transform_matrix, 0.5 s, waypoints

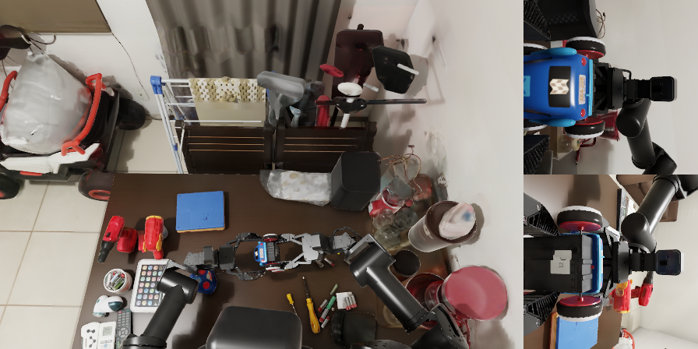R 344 -40 204, -5 92 -39, 99 9 9, 59. L 341 -13 201, 10 -99 0, -99 -10 -8, 100. Camera 72 -22 1327, 45 2 -89, 2 -100 -2
right matrix: -0.121 0.992 -0.046 0.344 0.382 0.089 0.920 -0.040 0.916 0.093 -0.389 0.204; gripper: 0.059
left matrix: -0.080 -0.991 0.103 0.341 -0.011 -0.102 -0.995 -0.013 0.997 -0.081 -0.003 0.201; gripper: 0.100

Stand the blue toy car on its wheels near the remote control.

right matrix: -0.121 0.992 -0.047 0.344 0.380 0.090 0.920 -0.040 0.917 0.094 -0.388 0.204; gripper: 0.018
left matrix: -0.081 -0.991 0.104 0.342 -0.014 -0.104 -0.995 -0.026 0.997 -0.082 -0.006 0.201; gripper: 0.095
